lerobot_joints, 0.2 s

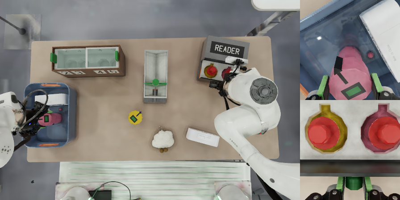R joints 1 8 11 -128 -10 146 32, 578 -309 52, 20 -4 -98, -21 -98 -1, 25. L joints 9 -15 -3 -141 -1 126 -57, 443 457 101, 0 0 -100, 91 -42 0, 60. Camera 457 -1 845, 8 1 -100, -2 -100 -1
{"right_j1.pos": 0.5, "right_j2.pos": 7.7, "right_j3.pos": 11.0, "right_j4.pos": -127.9, "right_j5.pos": -10.1, "right_j6.pos": 145.8, "right_j7.pos": 32.3, "right_grip.pos": 31, "left_j1.pos": 9.4, "left_j2.pos": -14.6, "left_j3.pos": -2.6, "left_j4.pos": -140.6, "left_j5.pos": -1.0, "left_j6.pos": 126.2, "left_j7.pos": -56.7, "left_grip.pos": 72}

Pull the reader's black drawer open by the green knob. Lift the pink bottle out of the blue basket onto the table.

{"right_j1.pos": 0.7, "right_j2.pos": 6.3, "right_j3.pos": 11.1, "right_j4.pos": -129.5, "right_j5.pos": -10.0, "right_j6.pos": 146.1, "right_j7.pos": 32.6, "right_grip.pos": 0, "left_j1.pos": 9.4, "left_j2.pos": -14.6, "left_j3.pos": -2.6, "left_j4.pos": -140.6, "left_j5.pos": -1.0, "left_j6.pos": 126.2, "left_j7.pos": -56.7, "left_grip.pos": 25}
